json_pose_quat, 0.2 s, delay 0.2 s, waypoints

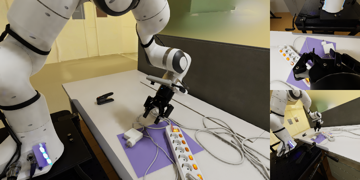R 429 -90 122, -70 -12 -70, -9 99 -8, 69. Camera 44 -537 542, 51 75 -42, 83 -56 0
{"arm": {"position": [0.429, -0.090, 0.122], "rotation": [0.382, 0.028, -0.922, 0.052], "gripper": 0.069}}

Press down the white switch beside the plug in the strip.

{"arm": {"position": [0.436, -0.200, 0.136], "rotation": [0.201, -0.117, -0.972, 0.026], "gripper": 0.040}}
